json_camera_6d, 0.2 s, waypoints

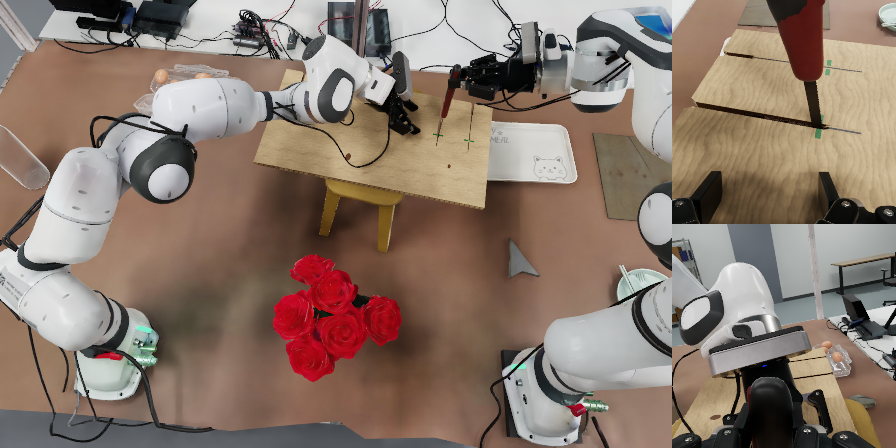R 271 -332 1040, -95 -5 30, 22 -80 56, 31. L 206 -271 1183, 72 30 62, 0 90 -44, 71. Camera 1196, 2 -44 -90
{"right": {"position": [0.271, -0.332, 1.040], "rotation": [-0.214, -0.598, -0.773, 0.218, -0.800, 0.559], "gripper": 0.031}, "left": {"position": [0.206, -0.271, 1.183], "rotation": [0.689, -0.319, -0.651, 0.001, 0.898, -0.439], "gripper": 0.071}}

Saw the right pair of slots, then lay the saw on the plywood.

{"right": {"position": [0.278, -0.331, 1.050], "rotation": [-0.216, -0.584, -0.782, 0.210, -0.810, 0.547], "gripper": 0.000}, "left": {"position": [0.207, -0.265, 1.196], "rotation": [0.693, -0.315, -0.649, -0.007, 0.897, -0.442], "gripper": 0.070}}
